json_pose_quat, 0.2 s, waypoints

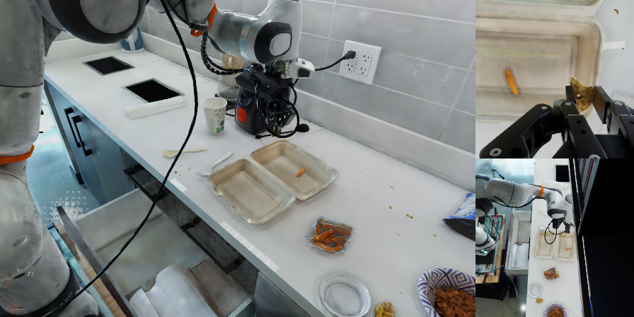R 658 0 119, 0 0 -100, 11 99 0, 27. Camera 32 -481 576, 57 58 -58, 71 -70 0
{"arm": {"position": [0.658, 0.000, 0.119], "rotation": [0.001, 0.053, 0.999, 0.002], "gripper": 0.027}}

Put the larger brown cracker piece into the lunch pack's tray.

{"arm": {"position": [0.675, -0.031, 0.106], "rotation": [0.000, 0.076, 0.997, -0.004]}}
